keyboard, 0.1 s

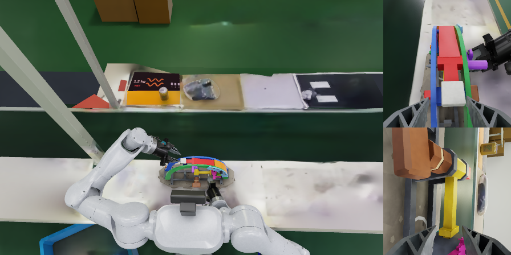R 66 1211 419, -21 40 89, -3 -91 40, 23. L -92 1037 472, 73 68 -4, -3 -2 -100, 35. Camera 1317, -2 85 53, 100 2 0

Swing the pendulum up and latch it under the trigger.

R> a2 w2 L> x1
